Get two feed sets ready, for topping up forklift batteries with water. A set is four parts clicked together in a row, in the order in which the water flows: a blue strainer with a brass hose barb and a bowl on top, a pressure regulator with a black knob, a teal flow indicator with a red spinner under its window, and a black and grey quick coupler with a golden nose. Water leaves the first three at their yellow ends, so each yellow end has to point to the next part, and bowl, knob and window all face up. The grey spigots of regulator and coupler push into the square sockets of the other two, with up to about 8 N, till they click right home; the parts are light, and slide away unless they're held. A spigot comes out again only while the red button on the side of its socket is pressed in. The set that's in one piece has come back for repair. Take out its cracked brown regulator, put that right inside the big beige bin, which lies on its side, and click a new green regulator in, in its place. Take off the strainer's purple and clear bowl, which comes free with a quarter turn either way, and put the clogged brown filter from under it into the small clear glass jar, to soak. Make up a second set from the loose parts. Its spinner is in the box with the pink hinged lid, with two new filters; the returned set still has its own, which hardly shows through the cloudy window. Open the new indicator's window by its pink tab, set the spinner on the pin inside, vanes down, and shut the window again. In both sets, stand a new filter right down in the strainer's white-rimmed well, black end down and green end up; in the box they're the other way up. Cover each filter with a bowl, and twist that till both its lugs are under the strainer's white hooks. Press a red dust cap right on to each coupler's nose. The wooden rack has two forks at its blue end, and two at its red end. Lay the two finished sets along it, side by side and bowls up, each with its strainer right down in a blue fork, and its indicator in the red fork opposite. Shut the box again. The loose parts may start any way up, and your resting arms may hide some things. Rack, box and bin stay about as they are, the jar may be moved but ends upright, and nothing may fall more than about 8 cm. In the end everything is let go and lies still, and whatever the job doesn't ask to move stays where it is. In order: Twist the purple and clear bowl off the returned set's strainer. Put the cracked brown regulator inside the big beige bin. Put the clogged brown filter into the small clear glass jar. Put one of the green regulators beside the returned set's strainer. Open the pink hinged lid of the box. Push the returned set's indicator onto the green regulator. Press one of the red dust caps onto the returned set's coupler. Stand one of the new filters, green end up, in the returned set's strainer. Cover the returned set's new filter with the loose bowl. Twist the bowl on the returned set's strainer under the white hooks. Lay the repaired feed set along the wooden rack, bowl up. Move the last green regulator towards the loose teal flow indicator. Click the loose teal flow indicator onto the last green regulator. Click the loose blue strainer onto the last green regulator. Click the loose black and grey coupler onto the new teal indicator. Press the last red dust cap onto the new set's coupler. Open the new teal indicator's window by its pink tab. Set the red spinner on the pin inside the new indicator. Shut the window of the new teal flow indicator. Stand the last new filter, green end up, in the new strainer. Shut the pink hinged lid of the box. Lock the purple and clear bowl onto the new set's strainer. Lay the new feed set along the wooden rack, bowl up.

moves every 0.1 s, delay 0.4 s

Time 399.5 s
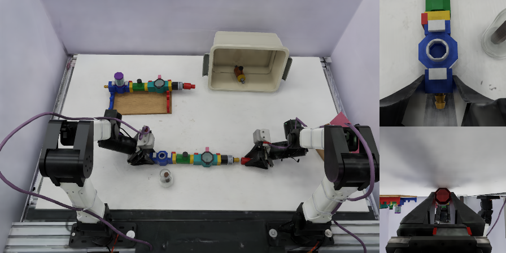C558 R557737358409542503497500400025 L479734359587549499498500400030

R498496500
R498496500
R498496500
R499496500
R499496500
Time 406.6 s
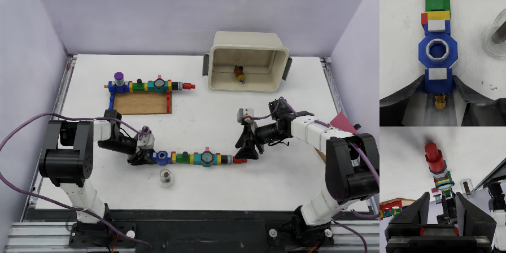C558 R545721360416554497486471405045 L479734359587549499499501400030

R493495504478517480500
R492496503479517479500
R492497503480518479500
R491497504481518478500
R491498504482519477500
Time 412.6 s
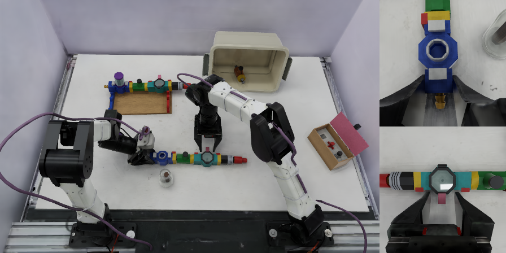C558 R522731366502598481400502501041 L479734359587549499498501400030

hold
hold
R501500501500500500460
R501500502500500500460
R500499502500500501474
R498499500499500501490
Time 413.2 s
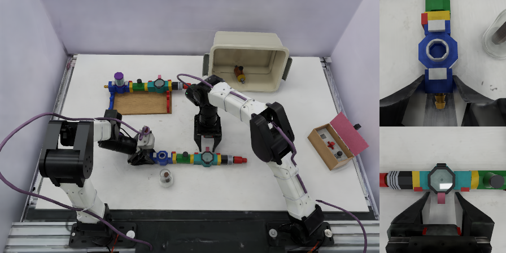C558 R522732367501598482400501501041 L479734359587549499498501400030

R498499499499500501490
R497499499499500501490
R497495501507501501490
R496492502516501502490
R496488503524501502490
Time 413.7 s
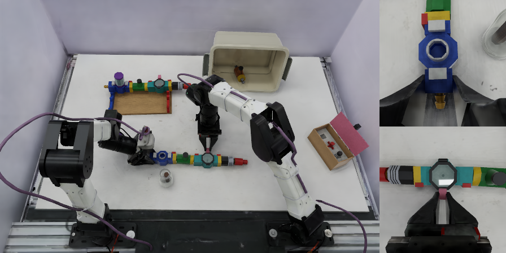C558 R523732367502598482400502500012 L479734359587549499498501400030

R494484505531500501490
R493482506534499499490
R493482506535499499490
R493482504534500500490
R493482503534500500490
R493483501534500500490
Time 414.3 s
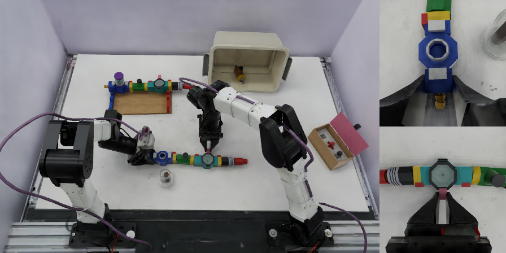C558 R523730366500600500400500502012 L479734359587549499498501400030

R494483499534500500490
R494484497534500500490
R494485497533500500490
R494486496532500500490
R495487494532500501490
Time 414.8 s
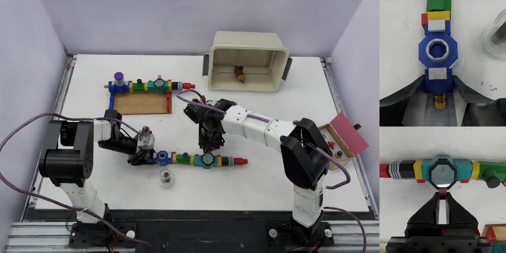C558 R523725365501593536400500502012 L479734359587549499498501400030

R495489493532501501490
R495490492531501501490
R495491492531501501490
R496492491530501502490
R496494490530501503490
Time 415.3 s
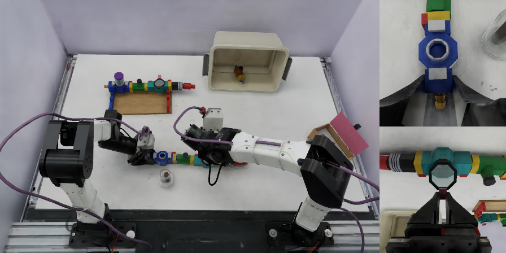C558 R522720362501573569400501501011 L479734359587549499498501400030

R497495489530502503490
R497496490528502503490
R497497491524501503490
R496498493521501503490
R496499493519501502490
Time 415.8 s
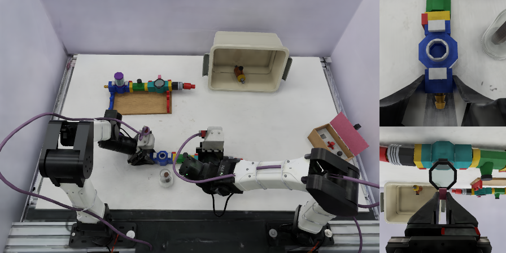C558 R522717357501538592400502500011 L479734359587549499498501400030

R497500492518501502490
R497500491517500502490
R498499494512500502490
R498499496507498501490
R498499498504497501490
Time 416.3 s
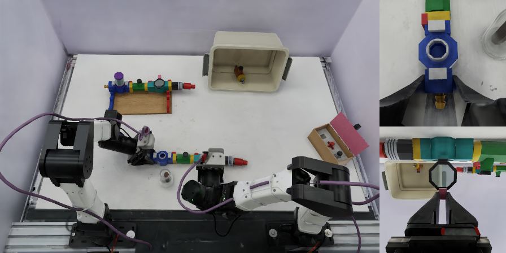C558 R522717354502513599400500502011 L479734359587549499498501400030

R498499499502496501490
R498499499501497501490
R498499499501497501490
R498499499
R498499500
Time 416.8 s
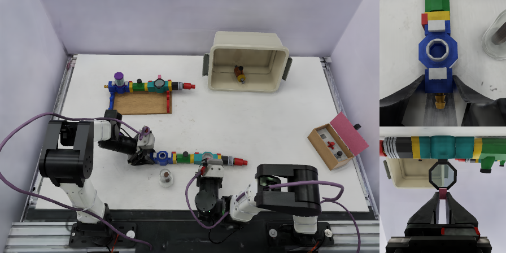C558 R522717352504500600400500504012 L479734359587549499499501400030

R498499500
R498500500
R498500500
R498500500
R498500500
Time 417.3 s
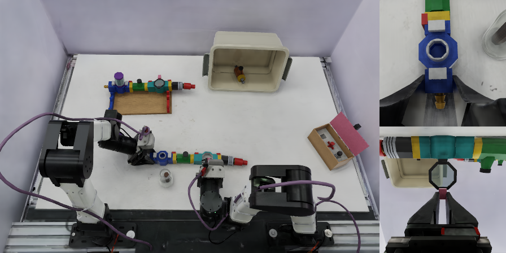C558 R522717352502499600400500502012 L479734359587549499499501400030

R498500500
R498500500
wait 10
R498500500500500501521 L499500501500500500521
R498499500500500501521 L499500500500500500521
R498500500500500500519 L500500500500500500520
R503498499 L501498500
R505498499500503499500 L502498501
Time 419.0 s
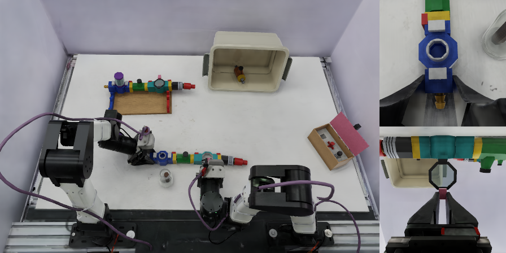C558 R522717352502499600400499502012 L479734359587549499498501400030

R506499499500503499500 L501498501
R505499499500503499500 L502498501
R506487499497503499500 L502483501
R506476500494502499500 L502467501
R521464504490508500500 L507456502501501496500
R538463508487514500500 L513447506503501492500
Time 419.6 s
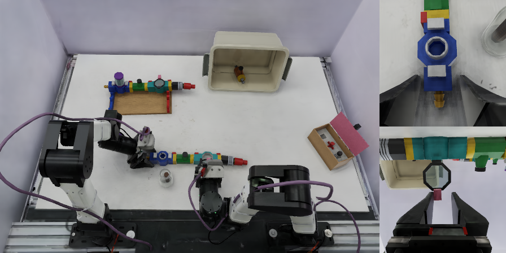C558 R520717352499499600400498499031 L479734359587550499498500400050

R557483511485517495500 L519456505502501488500
R575493513483520492500 L525467500500502485500
R575491512485519494500 L521477499499501487500
R570485509487517497500 L515482501500501490500
R576482507488518499500 L517482503501501489500
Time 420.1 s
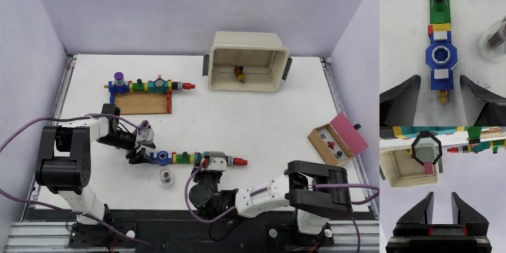C558 R518707352501504600400490501031 L479725360587549499498502400050

R570486505489516499500 L517482504502501489500
R571493504489516498500 L522484505502501487500
R567499504490514498500 L525486504501501486500
R562502504490513499500 L528488504501501485500
R550503503492510499500 L525489503501501487500
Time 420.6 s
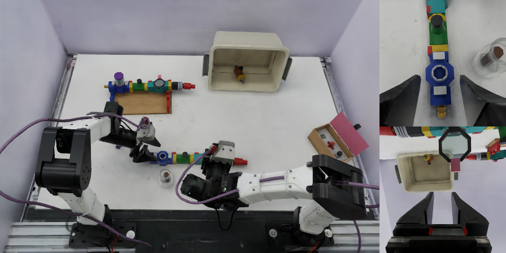C558 R530705356513515598401494515031 L484720359591541497497499400050

R549504503492510499500 L525489505501501486500
R548506504492510499500 L525489506501501486500
R554507505491512499500 L527490506501502485500
R546505504492509499500 L524490505501502487500
R544505503491508499500 L517490506502502490500
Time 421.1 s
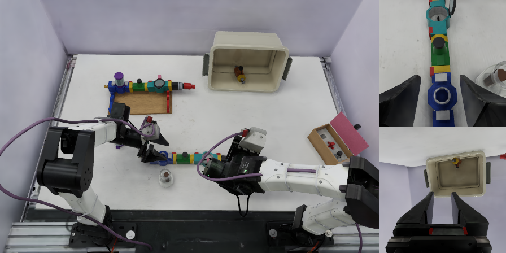C558 R551703360529525592406491532031 L491719359595531496496500400050

R543507503490508499500 L510489505503501492500
R548507506490510499500 L506489504503502494500
R538506504492507499500 L505492500501502495500
R537506504492506500500 L504493499501502496500
R538507505491506501500 L504494499501502497500
